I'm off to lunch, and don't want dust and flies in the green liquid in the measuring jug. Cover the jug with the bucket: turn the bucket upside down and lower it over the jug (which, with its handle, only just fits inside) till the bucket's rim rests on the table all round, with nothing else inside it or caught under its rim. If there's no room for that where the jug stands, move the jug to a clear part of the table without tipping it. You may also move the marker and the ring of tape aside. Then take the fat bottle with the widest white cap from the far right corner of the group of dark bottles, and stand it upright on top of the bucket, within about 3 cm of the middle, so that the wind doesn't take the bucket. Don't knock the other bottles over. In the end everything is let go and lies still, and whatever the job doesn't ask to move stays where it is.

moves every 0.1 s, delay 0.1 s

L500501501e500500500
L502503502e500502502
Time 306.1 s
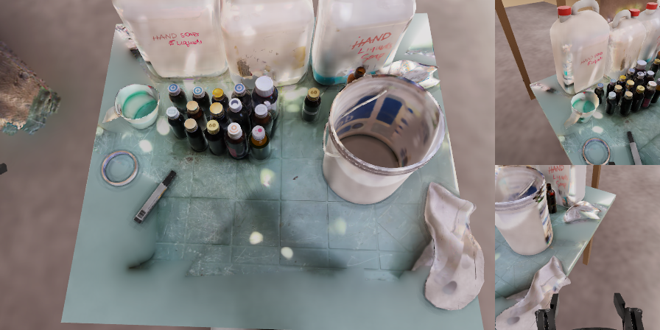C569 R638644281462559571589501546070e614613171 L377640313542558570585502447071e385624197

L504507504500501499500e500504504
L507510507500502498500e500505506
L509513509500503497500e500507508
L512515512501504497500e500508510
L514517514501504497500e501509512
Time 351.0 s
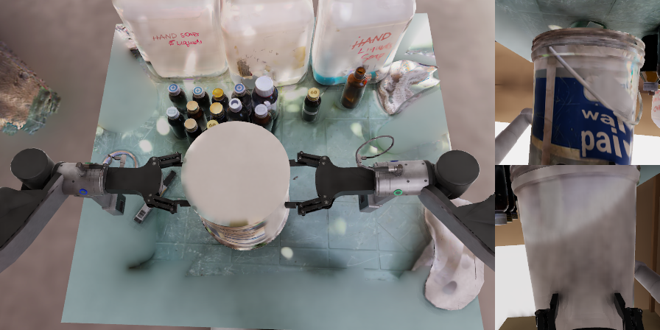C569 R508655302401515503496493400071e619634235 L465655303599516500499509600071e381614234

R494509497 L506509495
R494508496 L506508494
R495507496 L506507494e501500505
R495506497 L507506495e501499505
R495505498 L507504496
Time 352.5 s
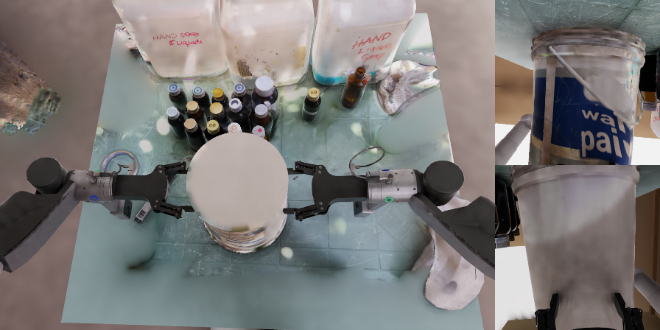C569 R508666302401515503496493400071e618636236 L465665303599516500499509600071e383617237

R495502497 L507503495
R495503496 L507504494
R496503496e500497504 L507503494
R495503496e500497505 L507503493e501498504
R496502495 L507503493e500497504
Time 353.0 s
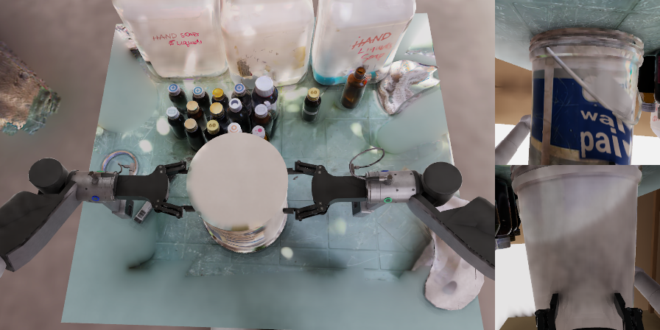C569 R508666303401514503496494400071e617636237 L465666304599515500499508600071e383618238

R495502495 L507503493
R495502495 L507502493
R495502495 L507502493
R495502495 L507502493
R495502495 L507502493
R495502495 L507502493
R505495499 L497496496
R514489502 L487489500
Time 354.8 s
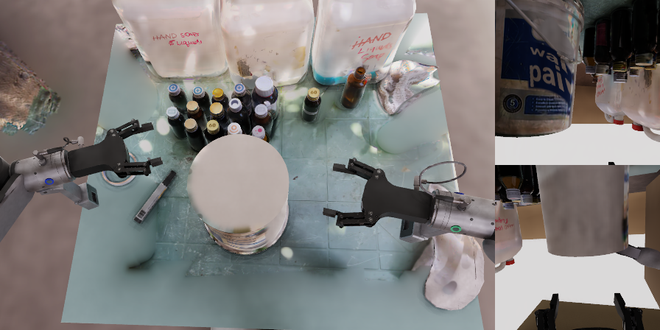C569 R525642296405514527472492404071e631601217 L450645320594515532467509594070e378604227

hold
L500499500489499496500
L500499500477497492500
L500500501463494487500
L500500500452493484500
L500501499449493483500
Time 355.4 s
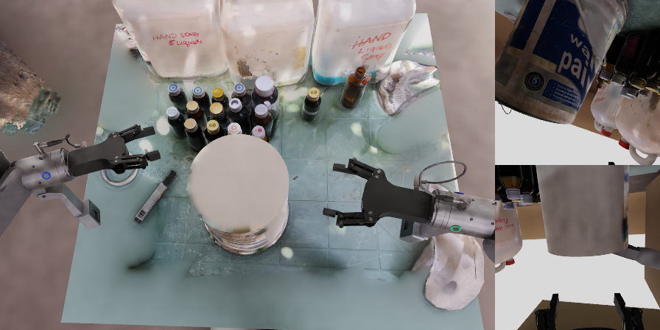C569 R525642296405514527472492404071e631601217 L450645320594514532465542584070e378605228

L499500500450492483500
L500501500450492483500
L500501499450493482500
L500502498450494482500
L500503498450494483500
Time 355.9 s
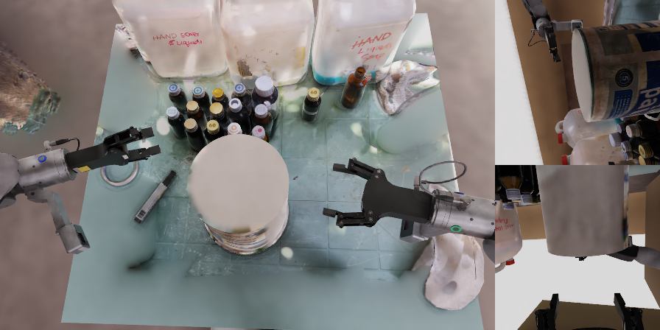C569 R525642296405514527472492404071e631601217 L450644321594514532487599497070e378605228

L500501498446493482500
L501500496438493478500
L502498492437493477500
L503497489435495475500
L510496497444494480494
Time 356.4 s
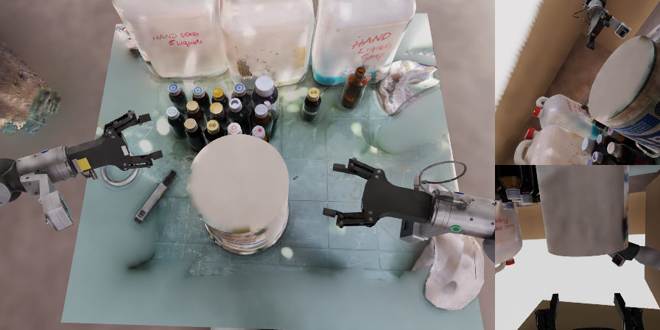C569 R525642296405514527472492404071e631601217 L449646324591517537509581442070e378604229

L517496507455494486494
L524496517467493493500
L524498526484493502500
L513498518495496503500
L514499517495496503500
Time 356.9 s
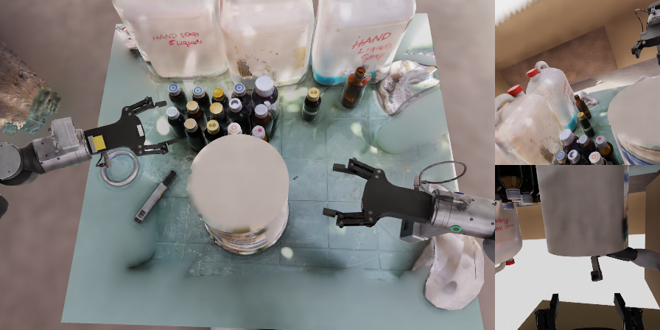C569 R525642296405514527472492404071e631601217 L456647332588527539527538412065e379604232

L516506525491492505500
L524504528490491505500
L524505527490491505500
L526506525490491505500
L527507525490491504500
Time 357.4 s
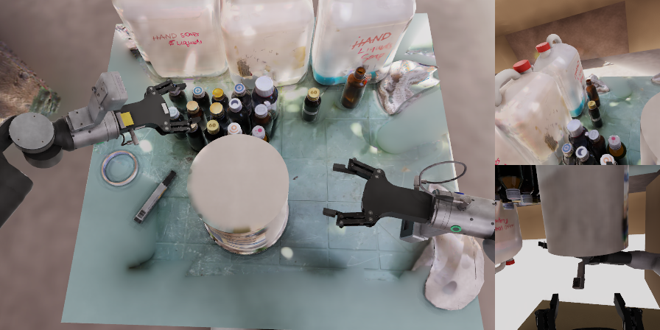C569 R525642296405514527472492404071e631601217 L464652345578543546539525411065e382607241

L518502514494495502500
L518504514494495502500
L520509520491491504500
L520505513494495502500
L519505512495494502500
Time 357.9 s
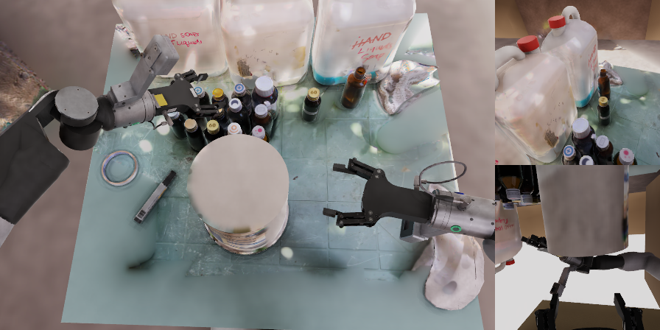C569 R525642296405514527472492404071e631601217 L475657353568555548549514414065e387609252

L520512518491490503500
L521507511494494502500e515500522
L518505511495495501500e514499519
L516510511494493502500
L520509510494494502500
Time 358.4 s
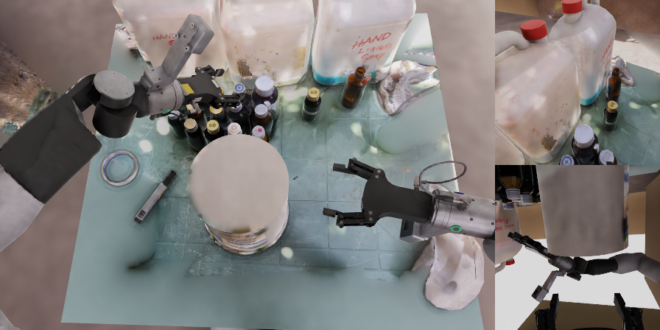C569 R525642296405514527472492404071e631601217 L483662360559563550560506421065e394611262

L514506507496496501500
L510505506497496501500
L508505506497496501500
L509505504497497501500
L507504503498498501500
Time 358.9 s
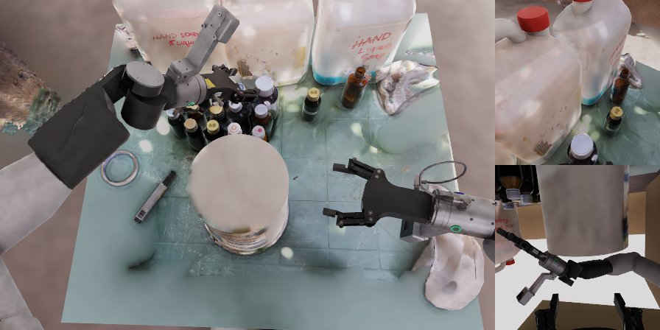C569 R525642296405514527472492404071e631601217 L489665363554568550566502425065e401613269

L506503503498498500500
L505503503
L504503503499498501500
L504504502498498501500
L504502502
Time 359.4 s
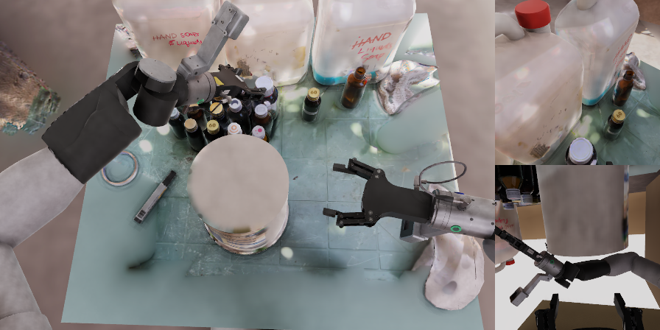C569 R525642296405514527472492404071e631601217 L492667364551570549569501428065e404614271

L501501502
hold
hold
hold
L506513506
L510523511
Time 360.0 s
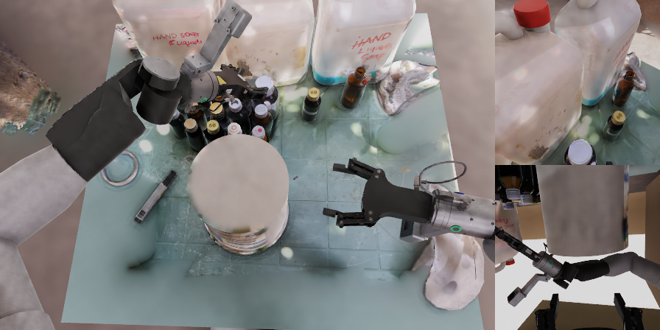C569 R525642296405514527472492404071e631601217 L493667365551570549569500428065e405614272

L511526509
L506516505
L505513504
L504513505
L504514504
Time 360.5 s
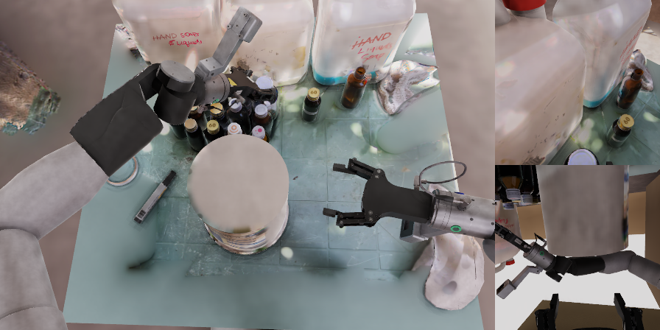C569 R525642296405514527472492404071e631601217 L497676369551571549569500428065e411617275

L503512503
L503510502
L503508502
L503507502
L502507502
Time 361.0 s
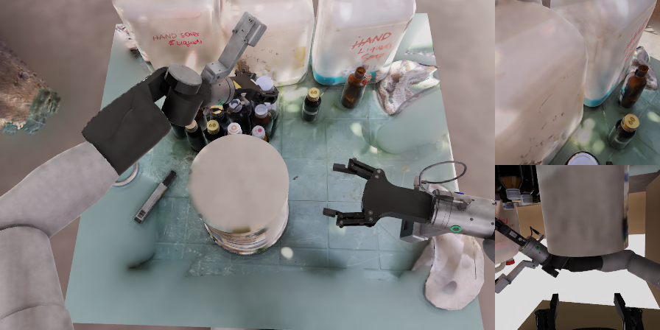C569 R525642296405514527472492404071e631601217 L498681371551571549569500428065e413619276

L502507501
L502507501
L501504501500500500460
L500502500500500500460
L500501500500500500460
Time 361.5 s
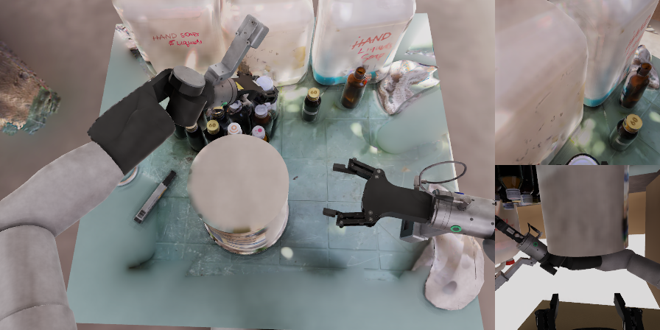C569 R525642296405514527472492404071e631601217 L499683371551571549569500428048e415620277

L500501500500500500460
L500501500500500500460
L500501500500500500460
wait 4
L501495502
L502489503
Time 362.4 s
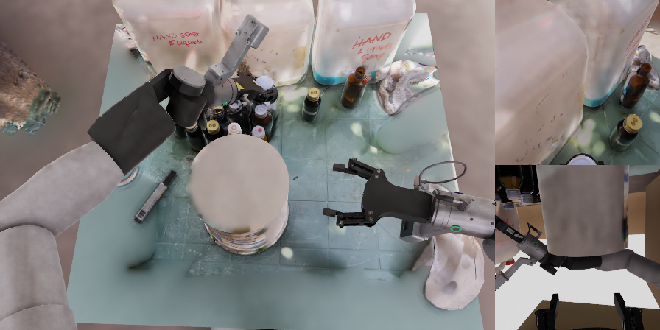C569 R525642296405514527472492404071e631601217 L499683371551571549570500428043e415620277

L504473505
L506458508
L507442510
L505437507
L504434506
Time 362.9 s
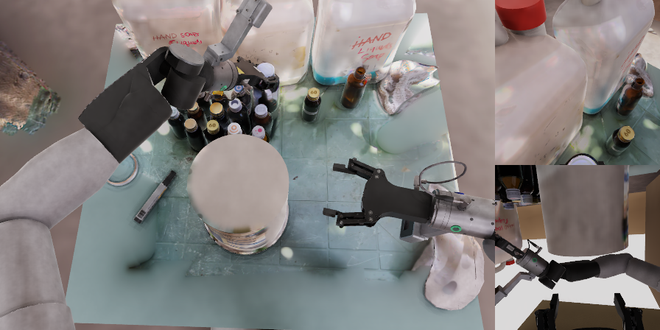C569 R525641296405514527472492404071e631601217 L500669372550572547570499428043e415614279

L503434506
L501440494502502499490
L498444482502504499490
L495450470502505499490
L493451465503505499490
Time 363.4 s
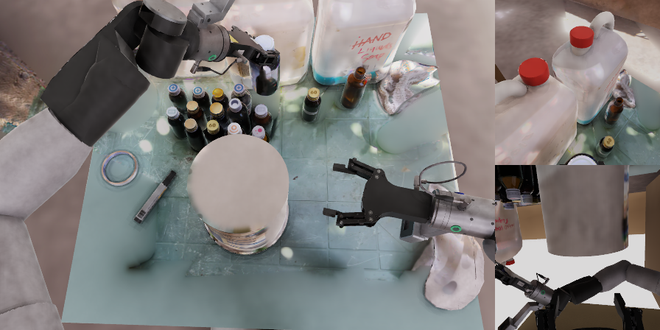C569 R525641296405514527472492404071e631601217 L500644367552572546567499426043e411604278

L493453463502506500490e475475482
L492453463502506500490e476471481
L491453463503506500490
L491456462502506500490
L493468463502508499490
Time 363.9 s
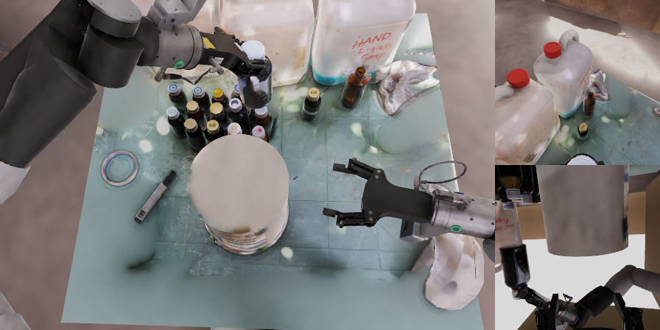C569 R525641296405514527472492404071e631601217 L496624348556572540559499419043e400595270

L494478466503508499490e481481476
L494487469502507500490e483481476
L494490468502508500490
L494494466502509500490
L494497464501509500490
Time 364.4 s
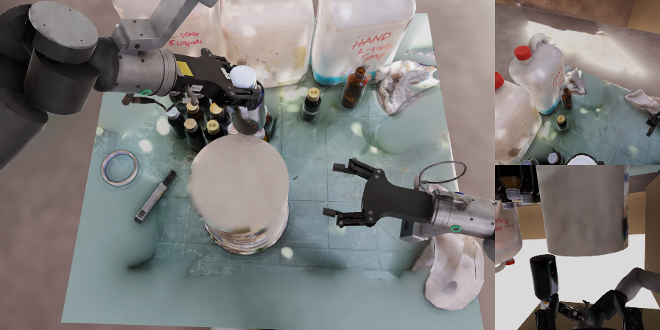C569 R525641296405514527472492404071e631601217 L493618330562572532546499411043e391589259

L497496479501506499490
L496495479501506499490e491493482
L495496470501508500490e489493477
L494496467502508500490
L497496479502505499490
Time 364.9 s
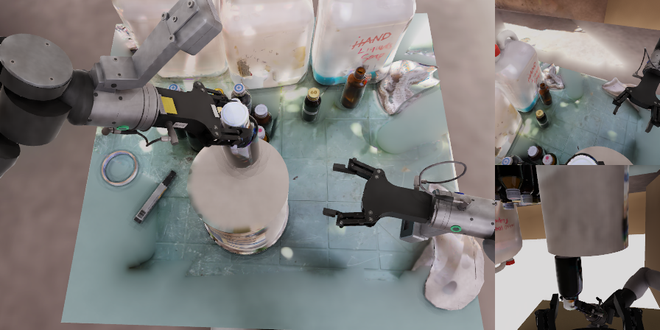C569 R525641296405514527472492404071e631601217 L491618315566572522533498406043e386588250

L497499483502504500490
L497500484501505500490
L498500484501505500490
L498499488501503499490
L500498492
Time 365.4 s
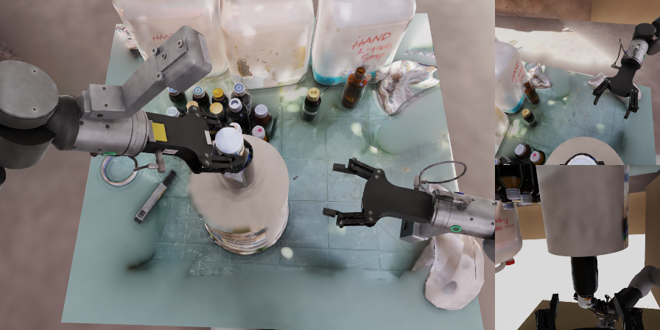C569 R525641296405514527472492404071e631601217 L489619306568571517526499403043e383589244

L500501498
L500503499e499496496
L500505500e499495496
L500503500
hold
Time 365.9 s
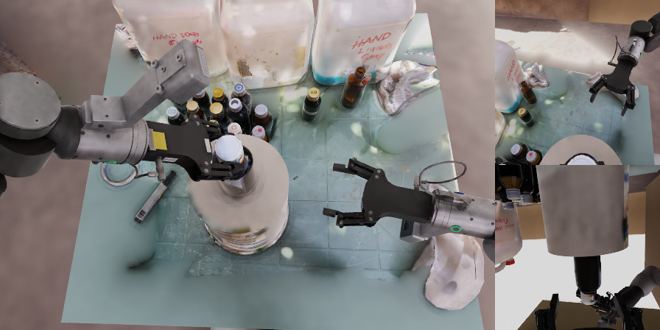C569 R525641296405514527472492404071e631601217 L489622305568571517525498403043e382589242

L501500500
L501502500
L500503500
hold
hold
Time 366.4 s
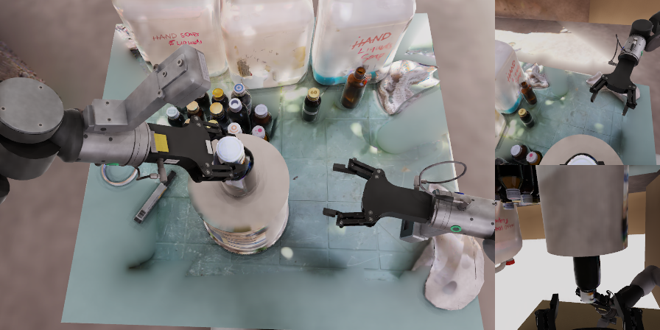C569 R525641296405514527472492404071e631601217 L489623305569571517525499403043e382589242

hold
hold
L500500499500501501521
L500500499500501501521
L500500500500500500518
hold
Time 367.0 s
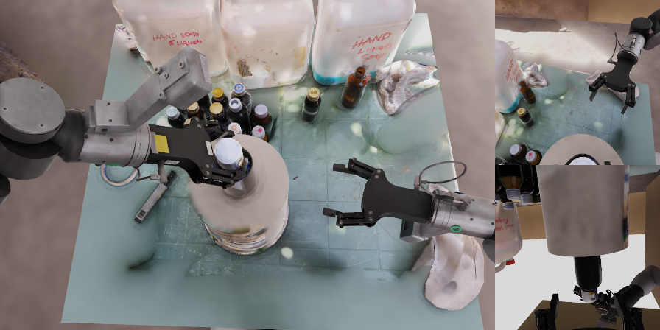C569 R525641296405514527472492404071e631601217 L489623305568571517524499403061e382589242

hold
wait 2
L495493498
L490487497
L479475498
L473467496
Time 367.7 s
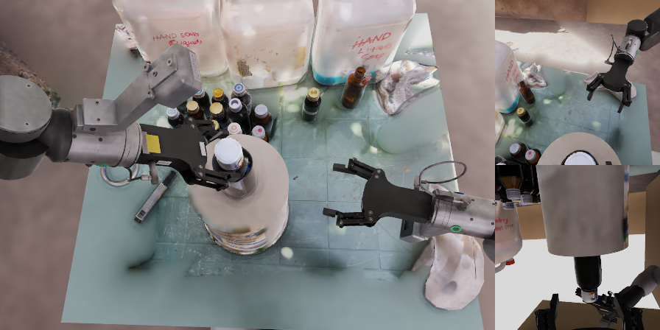C569 R525641296405514527472492404071e631601217 L486620303569571515523498403063e381589239

L470463497502498500506
L470463496502499500506
L476470498501499500505
L483478500
L491489500
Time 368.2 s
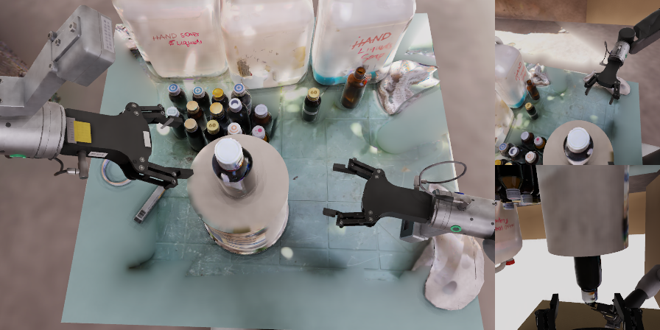C569 R525641296405514527472492404071e631601217 L473605300568571516524499403069e379589233

L496495502
L499499501
hold
hold
hold
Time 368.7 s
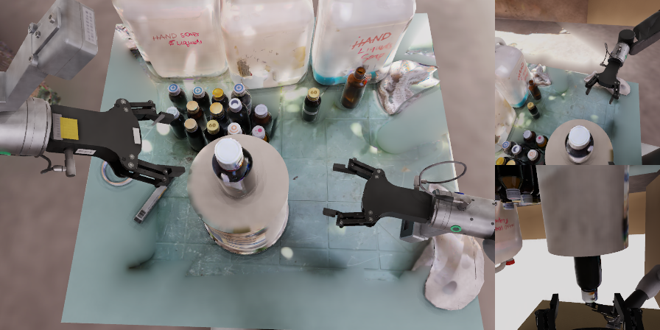C569 R525641296405514527472492404071e631601217 L472603300568571516524499403069e379589232

hold
hold
hold
hold
hold
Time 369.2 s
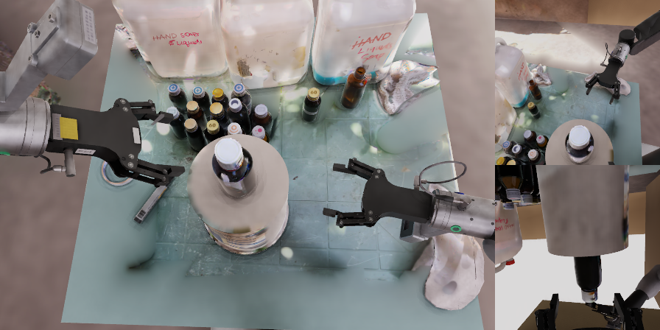C569 R525641296405514527472492404071e631601217 L472603300568571517524499403069e379589232

hold
hold
hold
hold
hold
